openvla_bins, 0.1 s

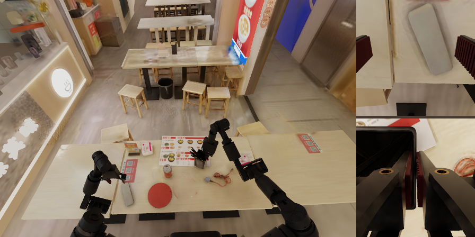R 219 295 1261, 1 66 75, 88 34 -32, 4. L -412 436 1133, 2 67 74, 100 -4 1, 86. Camera 1260, -3 -68 -74

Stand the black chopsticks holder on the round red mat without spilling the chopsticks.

128 125 124 128 128 128 0 128 128 128 128 128 128 255
